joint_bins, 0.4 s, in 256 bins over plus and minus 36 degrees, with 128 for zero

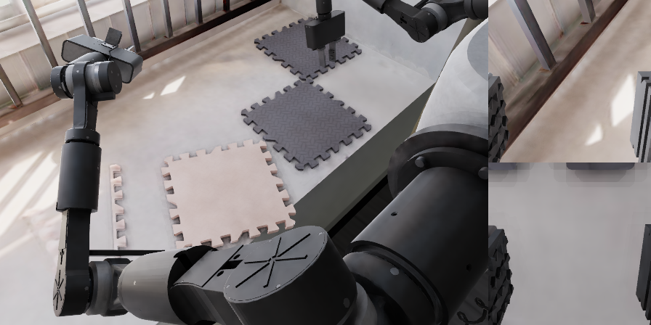R joints -40 73 82 -47 17 115 -1, 594 -436 61, -31 3 -95, -9 -100 0, 40. L joints -130 -76 128 -90 -44 46 27, 767 182 304, 64 -68 -37, -77 -56 -30, 39. Camera -9 509 832, 47 -44 -77, -68 -73 0

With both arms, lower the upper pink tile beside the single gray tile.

134 129 127 114 130 147 134 125 128 128 128 128 128 128 128 124
